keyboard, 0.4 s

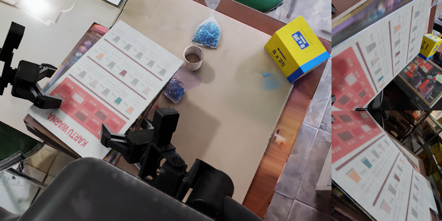R -111 770 153, -56 49 67, 78 58 24, 107. L -248 767 232, 86 49 -13, 20 -57 -80, 107. Camera 934, 0 97 23, 100 0 0

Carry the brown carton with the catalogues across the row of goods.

R> d46 f1 s14 L> d45 r2 s16
